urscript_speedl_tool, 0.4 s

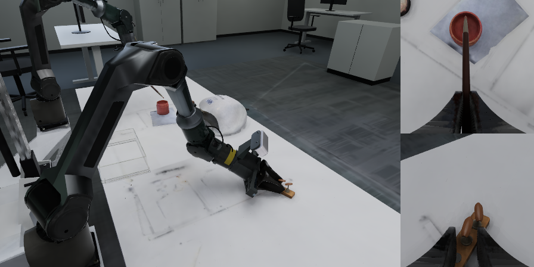R 195 438 501, 87 46 -19, -22 1 -98, 18. L -230 317 998, 27 95 -14, -45 0 -89, 6. Camera 458, 0 50 87, 100 0 0

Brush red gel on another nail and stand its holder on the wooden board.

speedl(in_tool([0.021, 0.002, -0.073, 0.00, 0.00, 0.00]), a=5) # right
rq_move(205) # right
speedl(in_tool([0.000, 0.000, 0.000, 0.00, 0.00, 0.00]), a=5) # left
rq_move(255) # left
